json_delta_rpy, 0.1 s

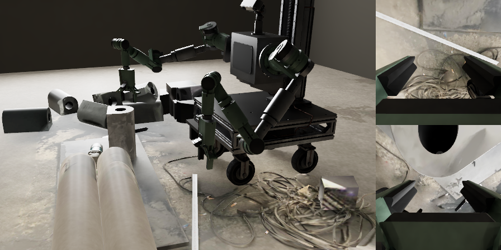R 551 -394 340, -1 4 -100, 65 -76 -4, 75. L 419 448 303, 3 -1 -100, 0 -100 1, 75. Camera 938 1676 956, -32 -88 -34, -94 34 0

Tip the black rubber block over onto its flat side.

{"right": {"position": {"x": -0.7, "y": -3.0, "z": -4.5}, "rotation": {"roll": -0.1, "pitch": 0.0, "yaw": 0.1}}}
